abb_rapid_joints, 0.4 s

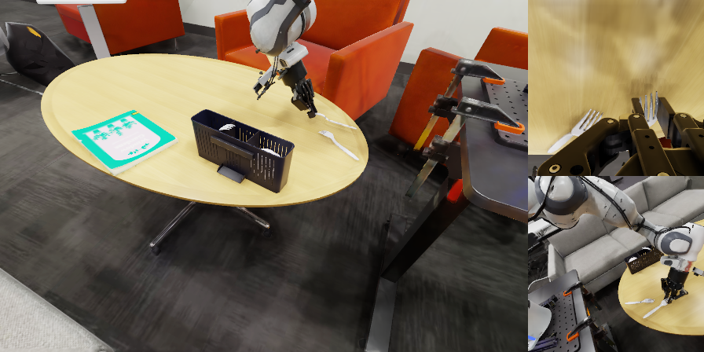R joints 15 80 -29 -71 26 110 158, 528 -100 30, -55 -8 -83, 7 -100 4, 20. Camera 358 622 453, 29 -65 -70, -90 -44 3
MoveAbsJ [14.6,80.4,-29.1,-70.7,25.8,109.8,158.4], vmax, fine, tool0;
g_MoveTo 20.4;

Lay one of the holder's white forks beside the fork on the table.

MoveAbsJ [13.3,82.6,-28.0,-66.6,26.1,107.7,157.0], vmax, fine, tool0;
g_MoveTo 0.0;
